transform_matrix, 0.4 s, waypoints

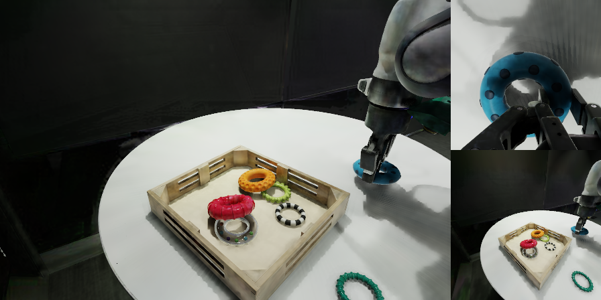R 526 43 41, 0 0 -100, -23 97 0, 29. Camera 281 549 376, 77 -42 -49, -50 -86 -4
matrix: -0.972 -0.233 -0.003 0.526 -0.233 0.972 0.000 0.043 0.003 0.001 -1.000 0.041; gripper: 0.029

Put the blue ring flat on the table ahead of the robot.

matrix: -0.972 -0.233 -0.005 0.527 -0.233 0.972 0.000 0.042 0.004 0.001 -1.000 0.026; gripper: 0.000
